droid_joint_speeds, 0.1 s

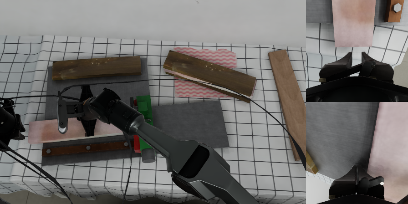R joints 58 153 -144 3 50 -52, 334 259 43, 24 51 -82, -91 -17 -37, 0. L joints 25 98 -54 -7 52 -70, 250 419 53, -1 -9 -100, -98 -20 2, 17. Camera -12 -8 876, 43 6 -90, 8 -100 -2

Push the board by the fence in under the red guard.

[0.04, -0.19, 0.42, -0.02, -0.25, 0.04, 1.00, -0.08, -0.03, 0.08, -0.01, -0.05, -0.05, 0.84]
